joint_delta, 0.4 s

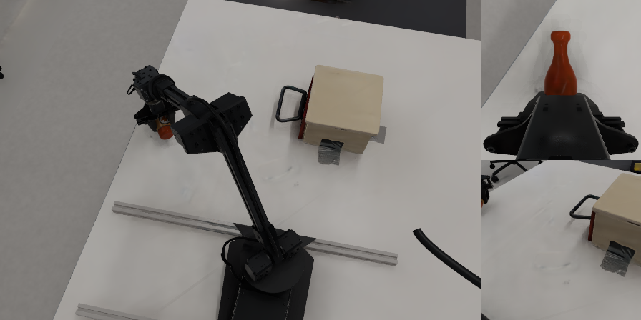R joints 50 34 -4 -2 59 11, 258 300 42, 0 -1 -100, 63 -78 1, 31. Camera -197 7 867, 44 11 -89, 24 -97 0

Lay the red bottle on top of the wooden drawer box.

R334330619502546334469
